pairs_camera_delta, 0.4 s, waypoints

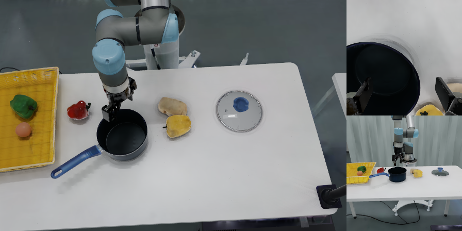R -173 -22 989, -5 43 90, 52 -76 39, 88. Camera 992, -2 -44 -90

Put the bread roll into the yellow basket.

position x=+151 y=-49 z=+35 rotation rx=-0.6 ry=+0.1 rz=-7.4 grip=-1
